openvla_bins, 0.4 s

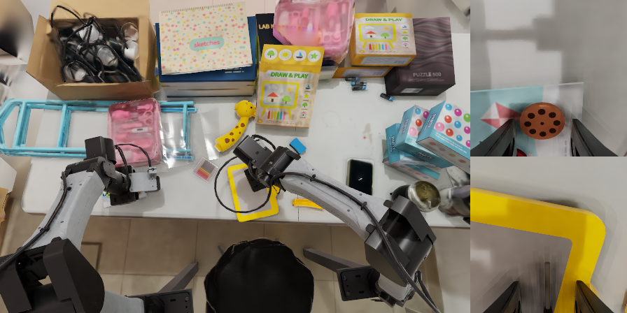R 80 61 771, -3 15 99, 91 -40 9, 39. L -309 102 771, 1 27 96, 20 94 -27, 40. Camera 789, 0 -25 -97

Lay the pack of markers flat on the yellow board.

127 119 104 131 124 128 104 128 117 105 132 128 127 103
